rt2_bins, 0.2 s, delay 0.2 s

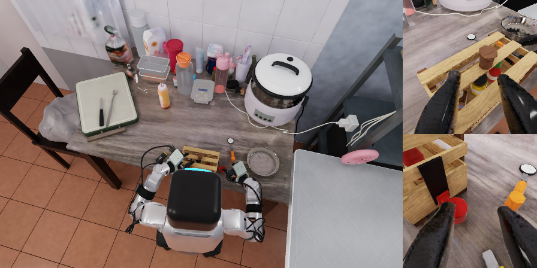R 306 -153 57, 72 54 -43, 60 -80 -1, 42. L 299 44 151, 60 -70 -39, -76 -65 0, 38. Camera -176 -20 1191, 51 1 -86, 6 -100 2

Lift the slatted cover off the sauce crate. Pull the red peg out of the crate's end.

0 124 129 126 124 133 143 119 127 123 126 129 128 124 132
